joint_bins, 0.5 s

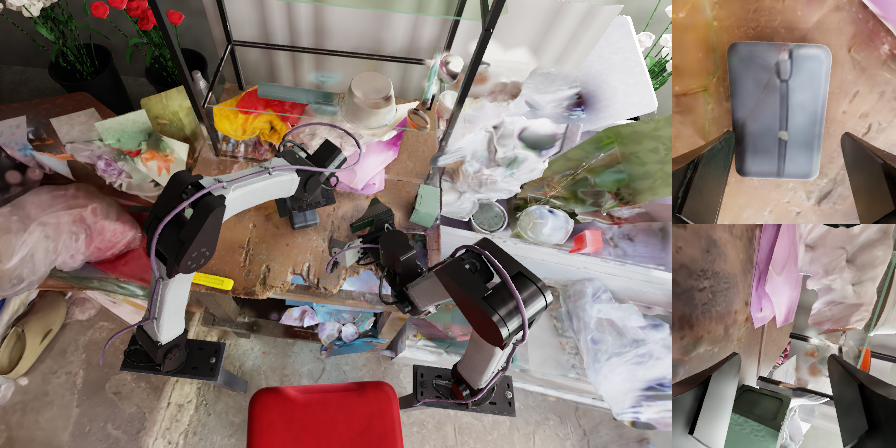R joints 40 105 26 62 10 -87, 363 -92 77, 83 47 -29, 26 14 96, 72. L joints -36 121 92 -44 -25 -56, 387 83 41, 45 19 -87, 40 -92 0, 86. Camera -94 -31 864, 47 3 -88, 11 -99 2

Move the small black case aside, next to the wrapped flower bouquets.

128 128 128 128 128 128 213 128 128 127 129 128 127 254
